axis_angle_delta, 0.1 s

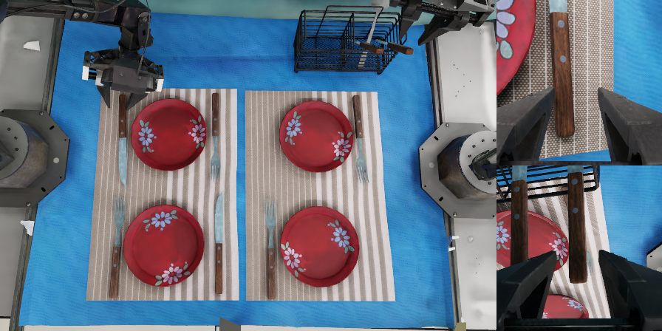R 207 -288 209, -15 10 -98, -16 -98 -8, 32. L 125 271 36, -53 32 -79, -3 92 39, 32. Camera -167 14 799, 21 -3 -98, 2 -100 3

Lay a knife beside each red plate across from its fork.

right position: 0.0 0.0 0.0; gripper: 3.3
left position: 1.2 -3.0 3.4; rotation: -0.34 -0.80 -0.50 8.7; gripper: 2.8
